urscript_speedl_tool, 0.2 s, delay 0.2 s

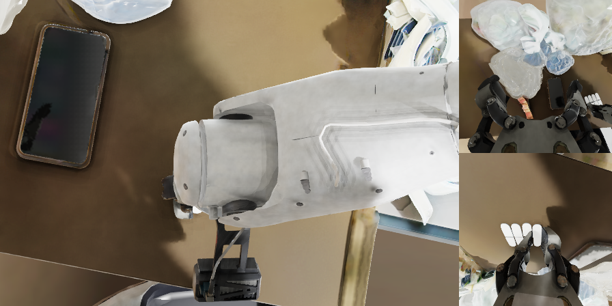R 121 865 114, 0 100 0, -100 0 -5, 16. L -137 630 294, 20 59 78, 97 -1 -24, 120. Camera 880, 18 97 19, 98 -18 0

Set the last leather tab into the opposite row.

speedl(in_tool([0.000, -0.001, -0.010, 0.00, 0.00, 0.00]), a=5) # right
rq_move(189) # right
speedl(in_tool([0.000, 0.000, 0.000, 0.00, 0.00, 0.00]), a=5) # left
rq_move(0) # left
